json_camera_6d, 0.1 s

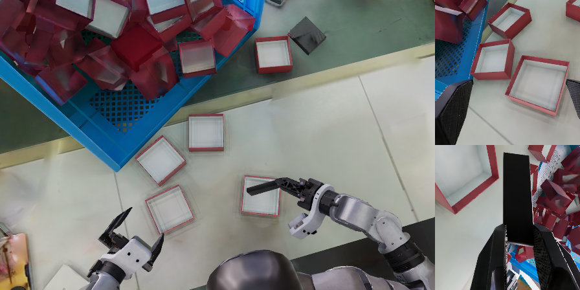R 140 82 850, -69 -27 67, -58 -35 -74, 18. L -146 163 811, 40 -62 67, 72 67 19, 81. Camera 964, 0 -27 -96
{"right": {"position": [0.140, 0.082, 0.850], "rotation": [-0.437, 0.896, -0.086, -0.579, -0.352, -0.736], "gripper": 0.018}, "left": {"position": [-0.146, 0.163, 0.811], "rotation": [0.570, -0.408, -0.713, 0.720, 0.666, 0.195], "gripper": 0.081}}

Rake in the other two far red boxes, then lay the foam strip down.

{"right": {"position": [0.152, 0.043, 0.857], "rotation": [-0.550, 0.832, -0.067, -0.547, -0.420, -0.724], "gripper": 0.000}, "left": {"position": [-0.146, 0.163, 0.811], "rotation": [0.570, -0.408, -0.713, 0.720, 0.666, 0.195], "gripper": 0.082}}
